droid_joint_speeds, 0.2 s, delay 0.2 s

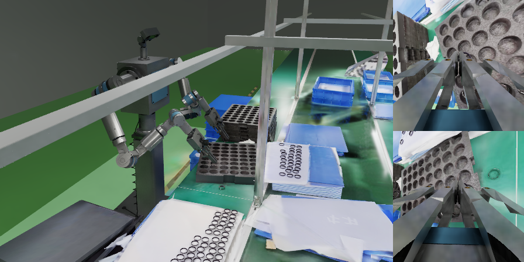R joints 123 -76 -114 -108 33 93 40, 449 -105 115, 48 38 -79, 5 -91 -41, 1. L joints -106 -96 162 -112 25 132 -43, 426 238 125, 44 35 -83, -11 -89 -43, 1. Camera 930 -1745 909, -31 89 -34, 94 33 0

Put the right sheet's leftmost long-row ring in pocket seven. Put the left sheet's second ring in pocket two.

[-0.06, -0.13, -0.15, 0.09, -0.15, -0.15, 0.07, 1.00, 0.57, -0.24, -0.05, 0.02, 0.85, -0.17, 0.49, 1.00]
